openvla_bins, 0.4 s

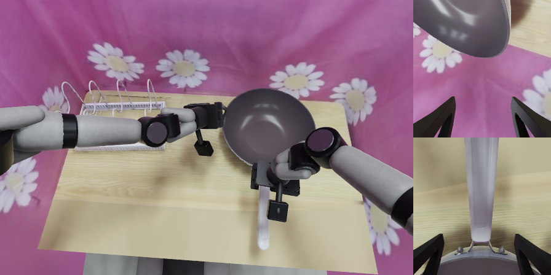R 172 138 674, -2 52 85, -98 -16 8, 71. L 30 -78 727, 53 -26 81, -84 -3 54, 56. Camera 820, 0 -45 -90

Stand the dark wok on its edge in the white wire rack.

128 128 128 128 128 128 205 136 132 167 141 112 139 165
